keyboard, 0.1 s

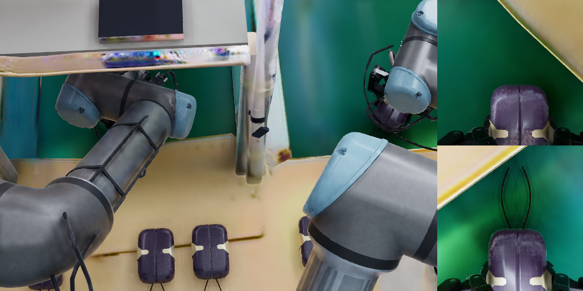R 363 1229 696, 0 100 0, -86 0 52, 65. L -186 1230 677, 0 100 0, -59 0 -81, 65. Camera 1257, 0 90 45, 100 0 0

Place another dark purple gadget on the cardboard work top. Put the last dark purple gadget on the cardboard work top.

R> a4 r12 s8 x15 L> a1 r11 s9 x15
